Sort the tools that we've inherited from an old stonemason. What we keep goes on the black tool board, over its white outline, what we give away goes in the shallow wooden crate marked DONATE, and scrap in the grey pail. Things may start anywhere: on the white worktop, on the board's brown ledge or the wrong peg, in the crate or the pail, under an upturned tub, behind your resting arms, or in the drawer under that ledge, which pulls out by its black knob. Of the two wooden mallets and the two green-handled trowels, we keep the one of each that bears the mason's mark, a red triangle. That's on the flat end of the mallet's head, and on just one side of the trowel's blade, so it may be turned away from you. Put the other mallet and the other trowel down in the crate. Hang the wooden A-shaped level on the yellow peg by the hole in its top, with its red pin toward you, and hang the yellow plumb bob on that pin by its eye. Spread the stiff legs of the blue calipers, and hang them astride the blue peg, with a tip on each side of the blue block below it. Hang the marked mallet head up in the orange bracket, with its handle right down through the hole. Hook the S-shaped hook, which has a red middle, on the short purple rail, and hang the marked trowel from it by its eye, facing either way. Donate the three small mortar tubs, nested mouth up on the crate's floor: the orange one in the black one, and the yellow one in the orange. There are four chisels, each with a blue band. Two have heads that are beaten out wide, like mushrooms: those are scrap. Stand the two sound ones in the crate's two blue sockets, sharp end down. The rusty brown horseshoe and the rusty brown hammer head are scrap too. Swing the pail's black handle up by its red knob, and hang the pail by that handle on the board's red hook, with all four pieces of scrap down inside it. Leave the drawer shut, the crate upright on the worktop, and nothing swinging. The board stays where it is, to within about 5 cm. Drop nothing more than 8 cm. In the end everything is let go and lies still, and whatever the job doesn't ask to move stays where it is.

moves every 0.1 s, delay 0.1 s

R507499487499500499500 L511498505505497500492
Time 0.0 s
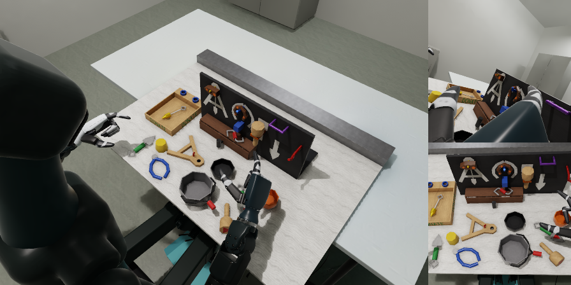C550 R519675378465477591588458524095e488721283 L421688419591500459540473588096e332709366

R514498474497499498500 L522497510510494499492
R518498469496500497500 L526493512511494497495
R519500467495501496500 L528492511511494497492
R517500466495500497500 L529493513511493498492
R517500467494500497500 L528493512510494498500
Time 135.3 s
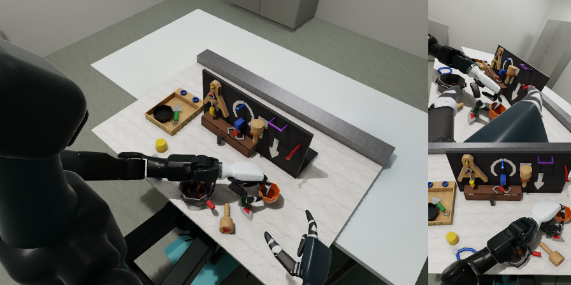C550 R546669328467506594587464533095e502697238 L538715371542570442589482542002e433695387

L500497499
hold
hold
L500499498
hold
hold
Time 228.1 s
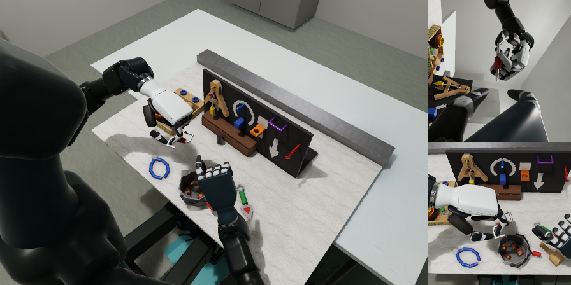C550 R489660370461482590485405474027e525688274 L467662385483581443593493463005e398662431

R493496512e485524511 Le491486505
R494498510 L499500502
R494504509
R494501508
R495500508e492511508
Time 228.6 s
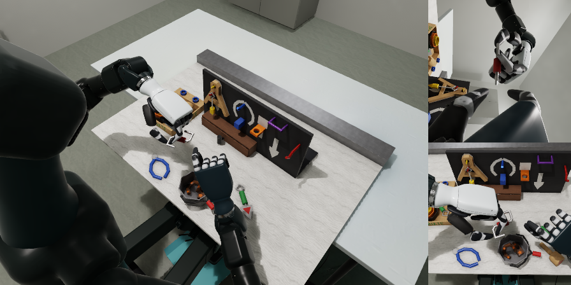C550 R487659375461481590485405473027e522694279 L467661385484581443593493463005e397659432

R495499508e491512508
R497499505 Le496493502
R497503503 Le496494502
R498503501
R498503501
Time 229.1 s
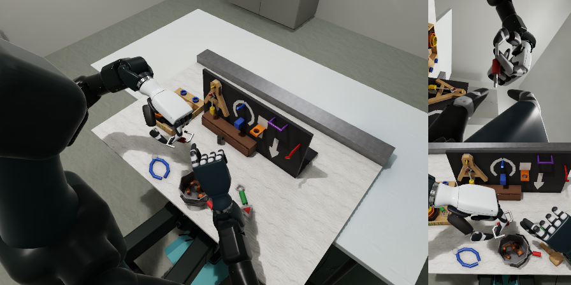C550 R486658377461480590485405473027e520697282 L467661385484581443593493463005e396657433

R498502500
R498502500
R499502500
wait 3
R497499504498501500500
R493499508496502501500
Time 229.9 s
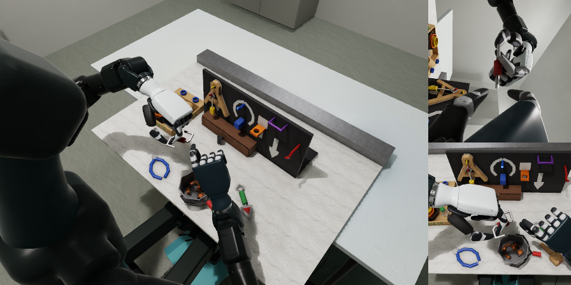C550 R486659378461482590485405474027e519697282 L467661385484581443592492463005e396657433

R494496505
R494495505498501501500
R496496507497502501500e493508505
R494496507498501502500e491510506
R495496503
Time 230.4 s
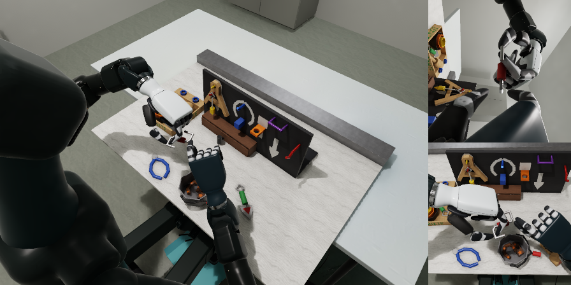C550 R484658381464487593485403481027e518699284 L467661385484581443592492463005e396657433

R495499503498500501500
R496498505497501501500
R497497504e495506504
R497496503499501501500e493507504
R497496503
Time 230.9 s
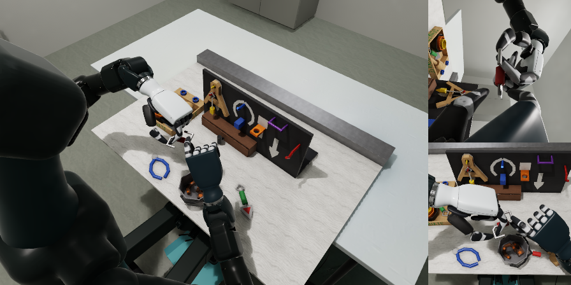C550 R482658384465490593486402485027e516701286 L467661385484581443592492463005e396657433

R497499501
hold
R500499500500500500474
R500499500500500500474
R500499500500500500495
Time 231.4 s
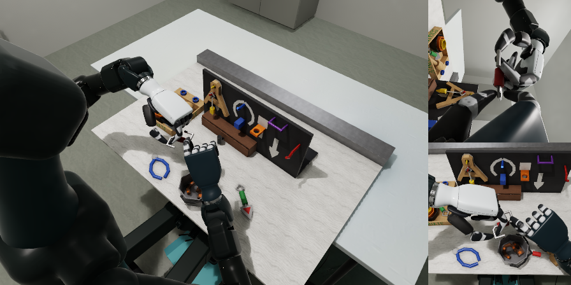C550 R481658384466491594487402485006e515702287 L467661385484580443592492463005e396657433

R500497499
R500498499
R500498499
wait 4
R503498500
R505498501
R505498501
R505499501
R504499501
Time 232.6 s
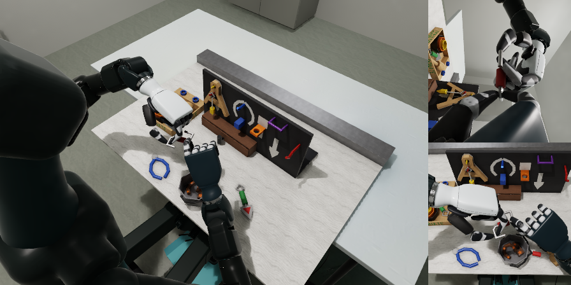C550 R481658384465491593487402486003e515702287 L467661385484580443592492463005e396657433

R504499501
R504500501
R504499501
R504499501
R503499501
R503499501
R503500501
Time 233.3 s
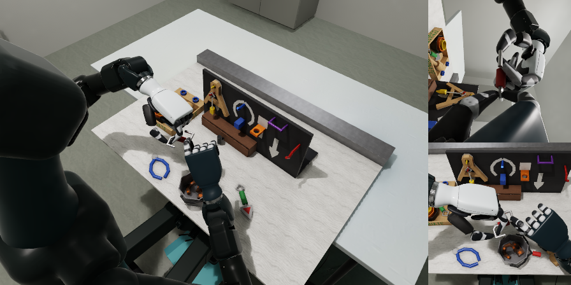C550 R481658384465491593487402485003e515702287 L467660385484581443592492463005e396657433

R502500500
R502500500
R502500500
R502500500
R502500500
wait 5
R499500500 L500500500500500500519
R497500499 L500500500500500500519
R497500499 L500500501500500500511
R495501499 L500501499500500500505
R495501499 L500497499
R495501500 L500493498
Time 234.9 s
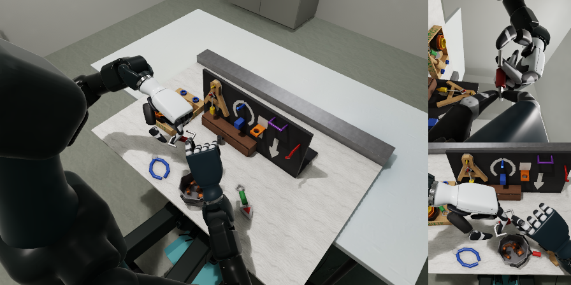C550 R482658384467490594487402486003e515702287 L467660386485581443593492463014e396657433

R495501500 L499490498
R494501500e495506501 L499488497
R495502500e494506501 L499483497
R496503501 L500480497
R497506501 L500480497
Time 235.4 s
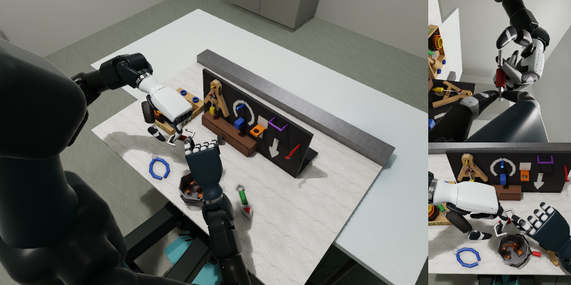C550 R482655384466489593487402483003e515702287 L467658385483581444593494463015e396654433

R498506501 L501483497
R499504500 L502485498
R497500499 L502487498e499488501
R498499500 L502486498e499487501
L502486498
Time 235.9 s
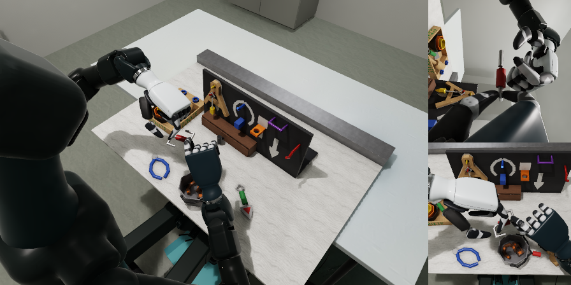C550 R482657384466490594487402485003e514703287 L466653384483581444592494462015e397650434

L502486498
L502487498
L502491499
L502493499
L502494498
